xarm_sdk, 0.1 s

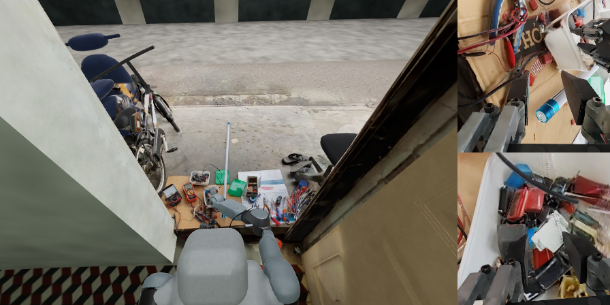R 690 95 44, 56 20 -80, 33 -94 0, 35. L 473 94 110, 77 15 -62, 63 -31 71, 32. Camera -76 -37 1345, 70 -1 -71, -3 -100 -1
right.set_servo_cartesian([690.3, 94.9, 43.8, -179.8, -36.4, 19.0])
right.set_gripper_position(297)
left.set_servo_cartesian([472.6, 94.2, 109.5, 130.8, -19.5, 84.5])
left.set_gripper_position(267)

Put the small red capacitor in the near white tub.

right.set_servo_cartesian([694.0, 94.6, 48.5, -180.1, -36.9, 19.1])
right.set_gripper_position(288)
left.set_servo_cartesian([472.6, 94.3, 109.3, 130.8, -19.5, 84.5])
left.set_gripper_position(257)
